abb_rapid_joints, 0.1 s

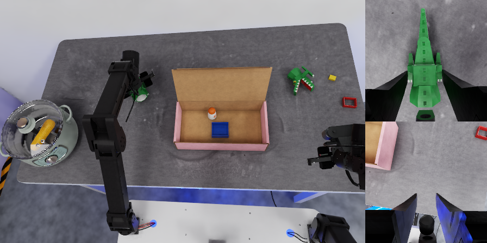R joints -7 56 54 -64 -7 -14, 216 -314 172, 41 6 -91, 13 -99 0, 30. L joints 0 136 117 -55 -9 -29, 526 333 47, 28 16 -95, 50 -87 0, 56. Camera -13 2 944, 40 14 -91, 4 -99 -13
T_ROB_R: MoveAbsJ [-7.3,56.3,54.3,-64.2,-6.5,-13.9], vmax, fine, tool0;
T_ROB_R: g_MoveTo 30.4;
T_ROB_L: MoveAbsJ [-0.3,135.8,117.1,-55.0,-9.1,-28.6], vmax, fine, tool0;
T_ROB_L: g_MoveTo 56.2;

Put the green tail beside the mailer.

T_ROB_R: g_MoveTo 30.3;
T_ROB_L: MoveAbsJ [-0.3,135.8,116.7,-54.6,-9.1,-28.3], vmax, fine, tool0;
T_ROB_L: g_MoveTo 53.2;
